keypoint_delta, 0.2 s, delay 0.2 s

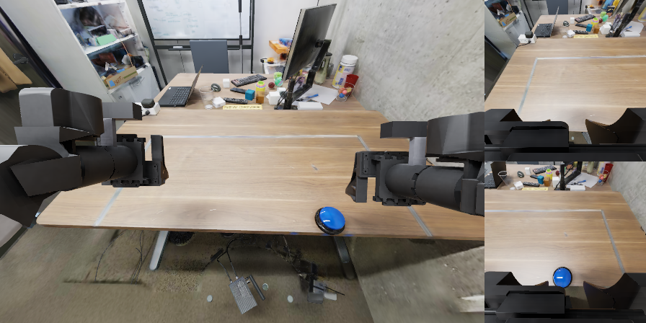R 285 339 217, 4 70 71, 100 -1 -4, 74. L -225 313 249, -1 66 75, 100 1 0, 73. Camera 532, -1 73 69, 100 1 0

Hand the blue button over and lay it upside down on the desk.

R498560479496519477496520480
